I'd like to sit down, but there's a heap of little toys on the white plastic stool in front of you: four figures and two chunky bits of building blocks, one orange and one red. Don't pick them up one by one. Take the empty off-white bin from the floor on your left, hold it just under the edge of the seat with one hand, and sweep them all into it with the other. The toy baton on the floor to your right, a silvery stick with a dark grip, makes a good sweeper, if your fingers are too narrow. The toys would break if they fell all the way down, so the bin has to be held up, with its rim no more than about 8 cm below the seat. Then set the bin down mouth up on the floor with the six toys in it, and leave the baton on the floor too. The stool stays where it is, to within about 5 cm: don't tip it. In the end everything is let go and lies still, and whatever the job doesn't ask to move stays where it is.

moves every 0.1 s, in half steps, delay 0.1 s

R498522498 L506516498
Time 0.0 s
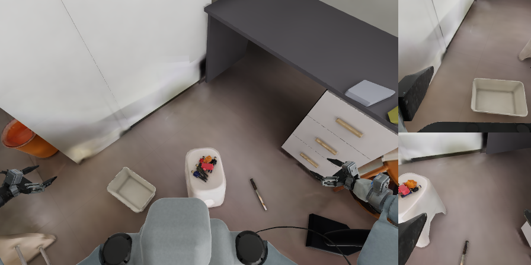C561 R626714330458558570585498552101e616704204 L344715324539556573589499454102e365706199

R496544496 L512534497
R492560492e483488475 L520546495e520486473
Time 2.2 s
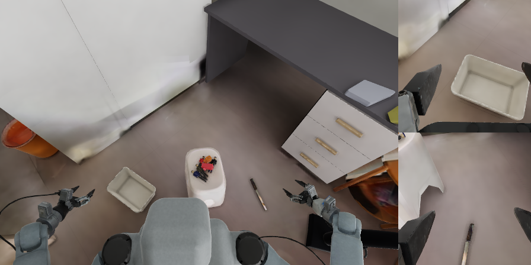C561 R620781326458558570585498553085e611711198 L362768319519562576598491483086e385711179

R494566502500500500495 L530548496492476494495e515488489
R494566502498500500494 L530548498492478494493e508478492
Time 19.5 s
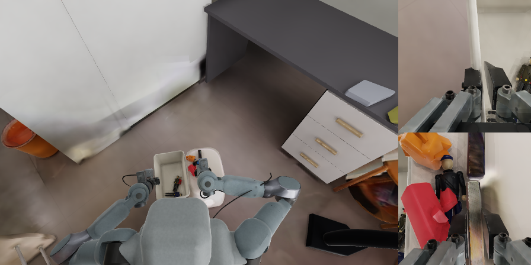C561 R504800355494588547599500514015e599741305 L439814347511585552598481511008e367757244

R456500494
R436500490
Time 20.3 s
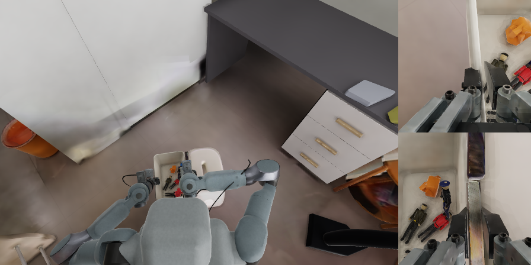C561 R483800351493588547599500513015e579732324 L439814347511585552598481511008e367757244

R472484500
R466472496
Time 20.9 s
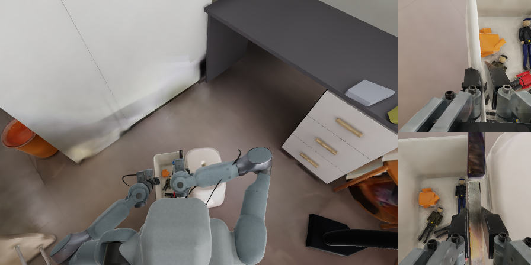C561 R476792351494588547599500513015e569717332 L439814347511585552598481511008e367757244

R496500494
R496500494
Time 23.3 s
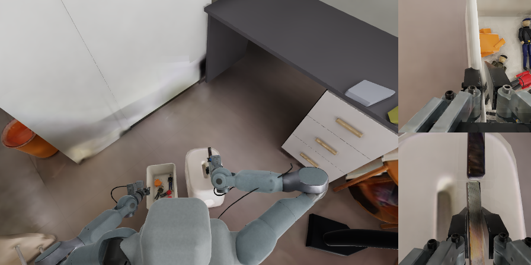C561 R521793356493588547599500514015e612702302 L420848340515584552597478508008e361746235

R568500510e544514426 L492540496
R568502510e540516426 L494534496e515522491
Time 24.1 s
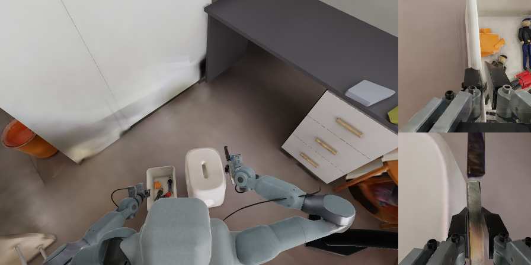C561 R546796359493588548599500515015e625704275 L418859339515585551597478508008e364752234

R552552503498498498490 L498514498
R548558503e505516476 L498514498
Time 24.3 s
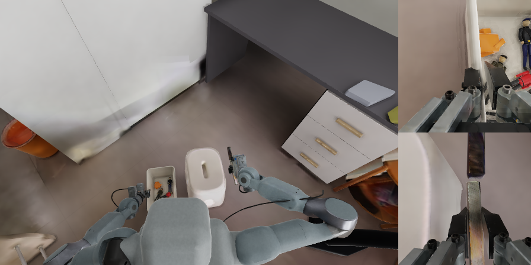C561 R551800360493588548599500516015e626704271 L418860339515585551597478508008e365752234

R540562500498498500490e503518486 L498514500
R532564500498496500490 L498514500
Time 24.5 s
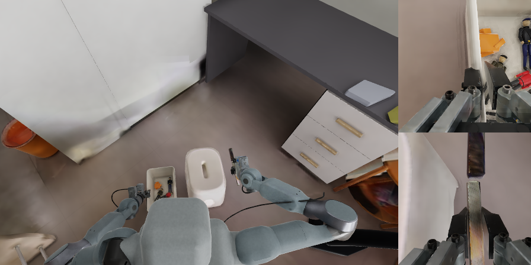C561 R554806360492588547598500517015e627706270 L418861339515584552597478508008e365753234

R526566499500496498490 L498512496
R522570499500496498490 L498508494
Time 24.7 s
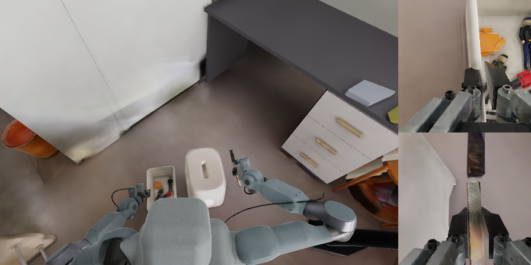C561 R557812360491588547598500519015e627707270 L418861340515584552597478508008e365753234

R516570497498494500490 L498506496
R520570499498494498490 L498506496
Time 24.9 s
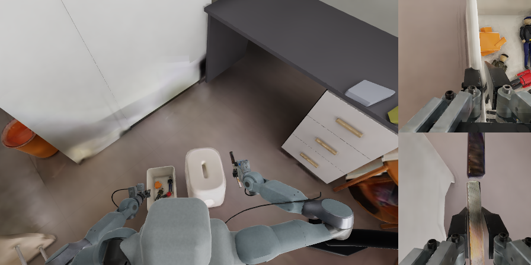C561 R558819360490588547598500522015e626708272 L418862340515584552597478508008e366754234

R520570499498494498490 L498506496
R518570497498494498490e495530512 L498504496
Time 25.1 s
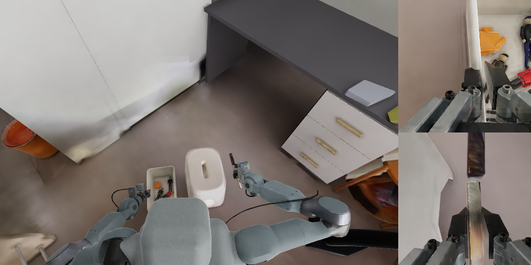C561 R559826360488588546597500524015e626710274 L418862340515584552597478508008e366754234

R520568499500496498490e494534508
R518568499500496500490
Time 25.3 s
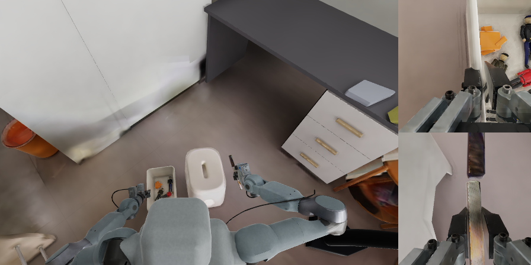C561 R560832359488588546596500527015e625713275 L418862340515584552597478508008e366754234

R520568501498494500490
R522568501498494498490
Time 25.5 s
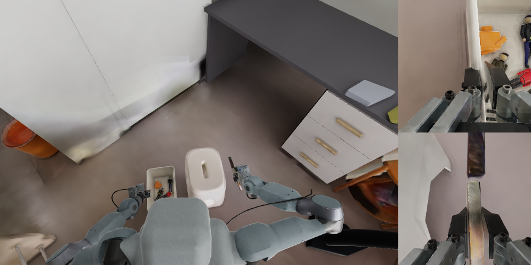C561 R560839359486588546596500529015e624715277 L418862339515584552597478509008e366754234

R522568501500494498490
R520570497500494498490
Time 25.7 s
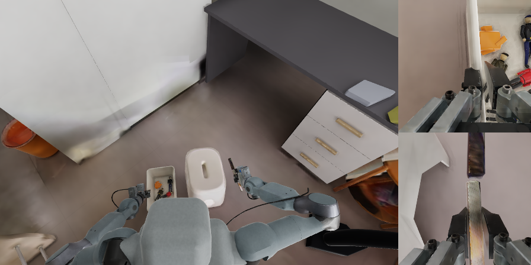C561 R561845360485588545595500532015e623718280 L418862339515584552597478509008e366754234

R524570497e487540509
R522570499498496498490e488544505
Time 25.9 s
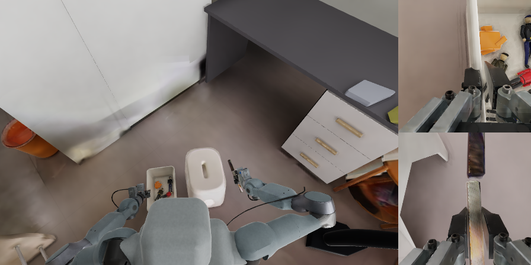C561 R563854359484588545594500534015e621722282 L418862339515584552597478509008e366754234

R520568501500496498490
R522566503500496498490
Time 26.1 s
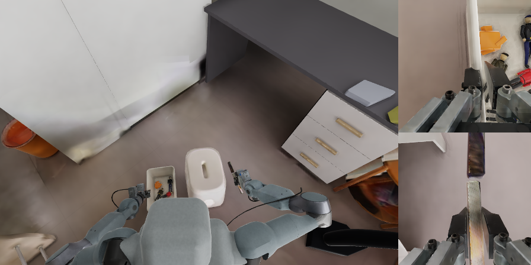C561 R564859359483588544594500535015e620726282 L418862339515584552597478509008e366754234

R520568499
R524568499
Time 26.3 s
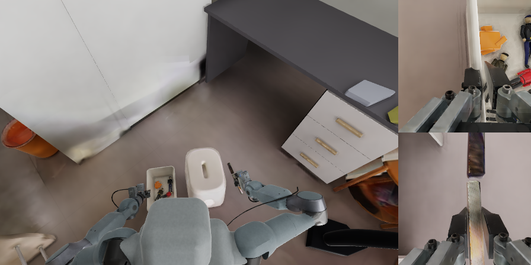C561 R565867360482588544593501537015e617730285 L418862339515584552597478509008e366754234

R518542499
R518536499e492528496
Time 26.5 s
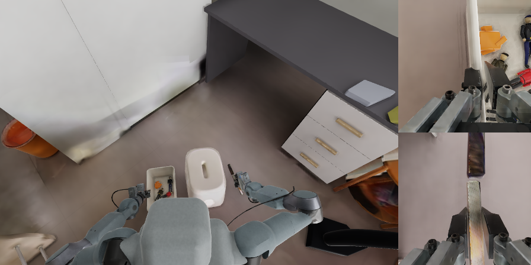C561 R566872359482588544593500537015e616733286 L418862339515584552597478509008e366754234

R514540503e488532495
R512544497
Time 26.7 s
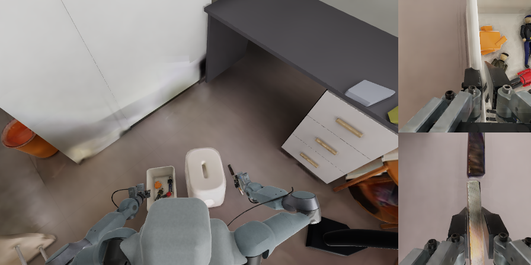C561 R566875359482588544593500537015e615735286 L418862339515584552597478509008e366754234

R512524501
R514518503
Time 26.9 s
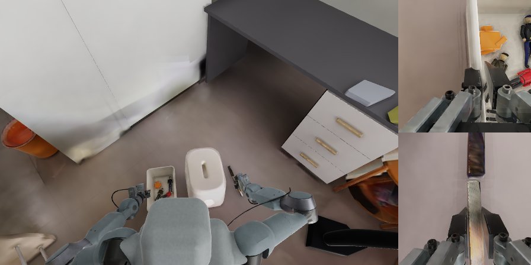C561 R567879359482588544593500537015e614738286 L418862339515584552597478509008e366754234

R510520503
R508522500
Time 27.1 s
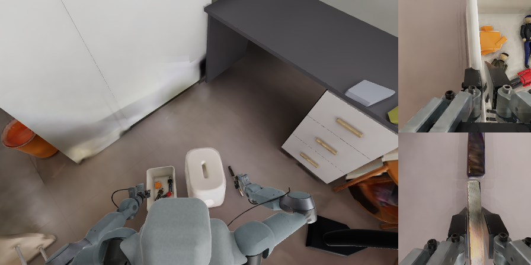C561 R568881359483588544593500537015e613739287 L418862339515584552597478509008e366754234

R508518500
R510514501
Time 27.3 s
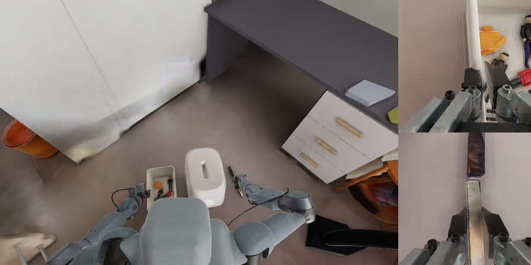C561 R568883359483588544593500537015e612740287 L418862339515584552597478509008e366754234

R508514500
R508512500
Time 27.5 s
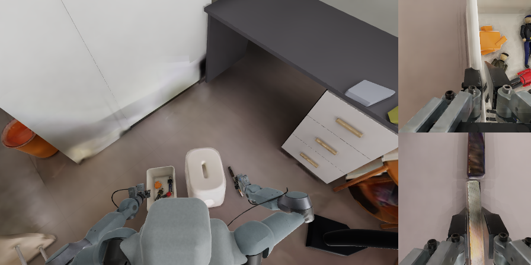C561 R568884359483588544593500537015e612741287 L418862339515584552597478509008e366754234

R506512500
R508512498
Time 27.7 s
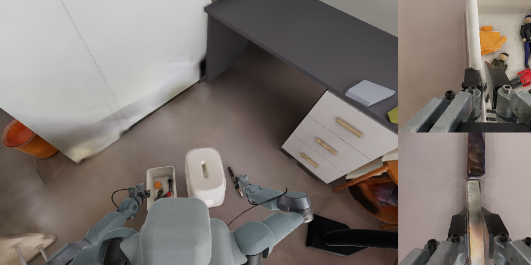C561 R568885359483588544593500537015e611742288 L418862339515584552597478509008e366754234

R506508498
R506504498
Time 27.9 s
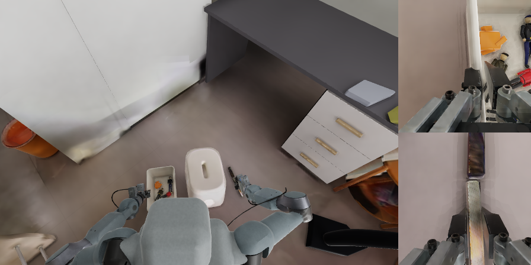C561 R568885359483588544593500537015e611742288 L418862339515584552597478509008e366754234

R506502500
R506502500
R506502498
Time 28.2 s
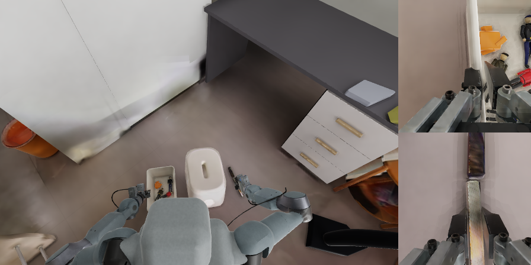C561 R568886359483588544593500537015e611743288 L418862339515584552597478509008e366754234

hold
hold
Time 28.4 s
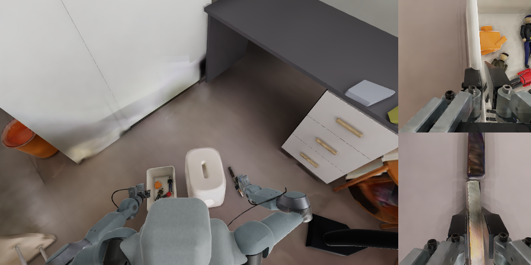C561 R569886360483588544593500537015e611743288 L418862339515584552597478509008e366754234

hold
R502500500500498500530 L500500500500500500537
R502500500500498500530 L500500500500500500537
R502500500500500500525 L502498500500500500530
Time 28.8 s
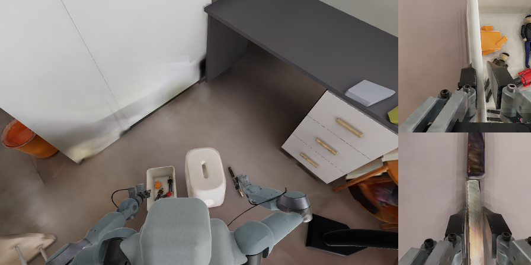C561 R569886359483588544593500537028e611743288 L418862339515584551597478509024e366754234

R498498502500500500508 L502498500500502500511
hold
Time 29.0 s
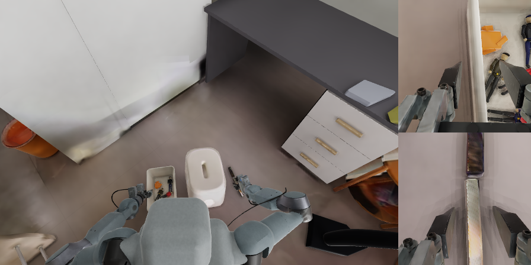C561 R569886359483588544593500537043e611743288 L418862339515584551597478509043e366754234

hold
hold
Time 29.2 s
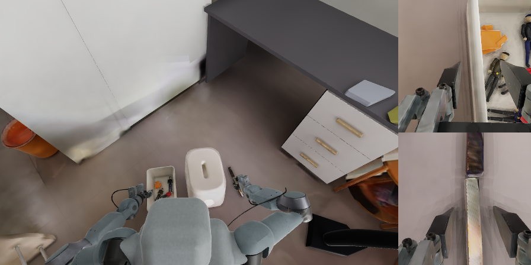C561 R569886359483588544593500537044e611742288 L418862339515585551597478508044e365753234

hold
R503478490 L497472484
R509456478 L492446467
R514434465 L488420455
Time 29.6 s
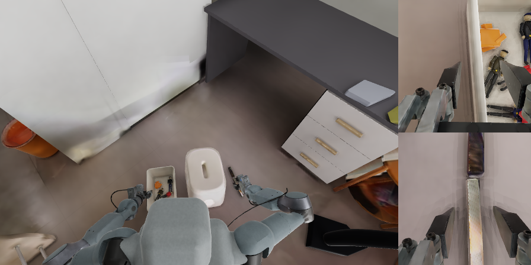C561 R570883358483588544593500537044e613740286 L417859337515585551597478508044e363749233

R511420455 L491406445
R504428458e541450444 L495414450e460394492
